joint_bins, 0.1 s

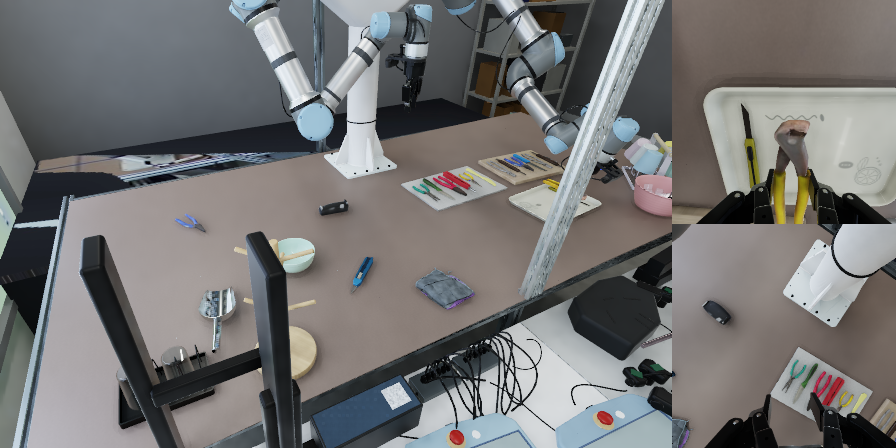R joints 27 -26 114 -139 107 -143, 327 6 359, 0 1 -100, -55 84 1, 53. L joints -67 -136 -41 -90 -140 -16, 688 538 63, -34 -1 -94, 4 -100 0, 43. Camera 1445 -870 789, -74 38 -56, 45 89 0

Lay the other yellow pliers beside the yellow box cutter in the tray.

128 128 128 128 128 128 153 128 128 128 128 128 128 8
